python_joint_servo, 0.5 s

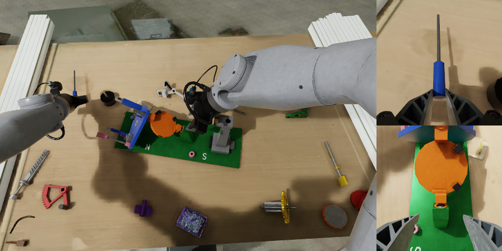R joints -137 79 111 -99 109 5 28, 429 -6 149, 10 47 -88, 97 -23 -1, 50. L joints -10 -32 44 -80 -125 10 22, 579 403 61, 66 12 -74, 21 -98 3, 13. Camera 101 15 757, 46 -2 -89, -5 -100 0
right.servo_j([-2.395, 1.384, 1.940, -1.730, 1.904, 0.087, 0.491])
right.gripper.move(0.050)
left.servo_j([-0.170, -0.557, 0.771, -1.397, -2.179, 0.168, 0.385])
left.gripper.move(0.013)

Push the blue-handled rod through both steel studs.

left.servo_j([-0.490, -0.128, 0.763, -1.794, -2.061, 0.468, 0.357])
left.gripper.move(0.000)
